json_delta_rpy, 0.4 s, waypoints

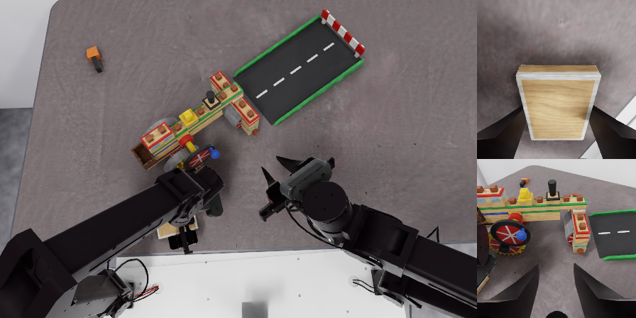R 239 -45 178, 72 50 -49, 55 -83 -3, 37. L 160 181 14, -6 25 -97, -97 -23 0, 63. Camera 76 32 765, 30 -1 -95, -5 -100 0

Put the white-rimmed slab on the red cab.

{"right": {"position": {"x": 0.1, "y": -0.2, "z": 0.1}, "grip": 0.39}, "left": {"position": {"x": 4.3, "y": -1.4, "z": 52.2}, "rotation": {"roll": -0.6, "pitch": 0.1, "yaw": -2.6}, "grip": 0.24}}
